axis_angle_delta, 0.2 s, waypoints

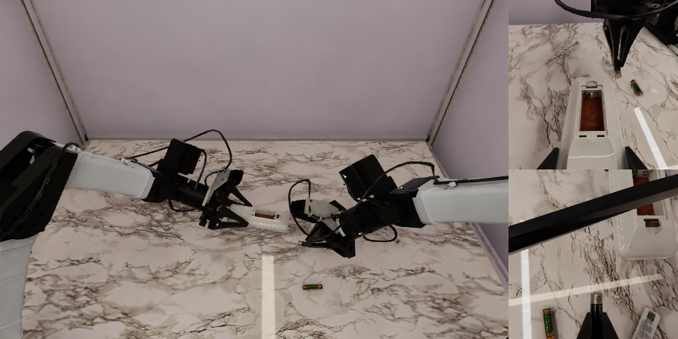R 271 -121 89, 16 64 -75, 98 -16 7, 9. L 334 22 103, -12 -92 -38, -99 13 2, 51. Camera -170 -6 676, 75 1 -66, 1 -100 0

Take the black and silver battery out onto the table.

right position: -0.9 -1.6 -3.8; rotation: 0.20 0.93 0.31 4.4; gripper: 0.0
left position: 0.0 0.0 -1.3; rotation: 0.16 0.91 0.39 0.2; gripper: 0.9
